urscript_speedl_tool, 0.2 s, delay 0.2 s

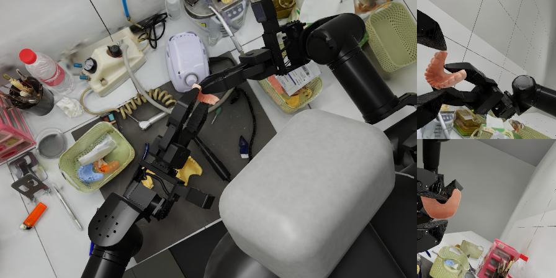R -11 823 240, -87 -17 -47, -36 87 34, 33. L -15 812 225, 48 -13 87, 29 96 -1, 63. Camera 1064, 0 99 16, 100 0 0

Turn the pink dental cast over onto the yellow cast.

speedl(in_tool([0.000, 0.000, 0.000, 0.00, 0.00, 0.00]), a=5) # right
rq_move(223) # right
speedl(in_tool([-0.001, -0.001, -0.003, 0.01, -0.03, 0.01]), a=5) # left
rq_move(17) # left
